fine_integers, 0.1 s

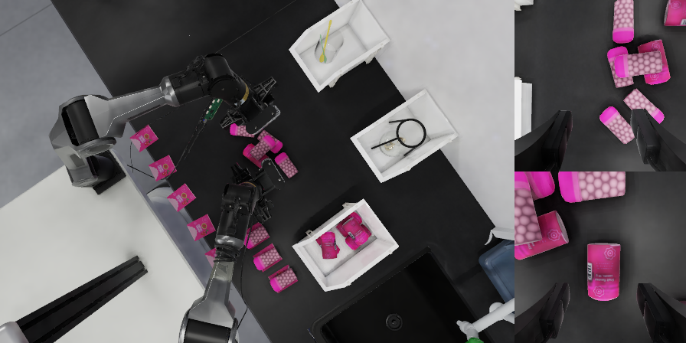R 339 -10 66, 18 1 -98, -2 -100 -1, 60. L 455 140 150, 25 -29 -93, -97 -5 -24, 51. Camera 336 -26 935, 4 6 -100, 82 -57 0
33879,-1014,6638,-31197,267,-2755,6005,45510,13963,14979,21719,-21443,5949,5139

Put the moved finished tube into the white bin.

34296,-891,2763,-31324,447,-2534,5974,45510,13963,14979,21719,-21443,5949,5228
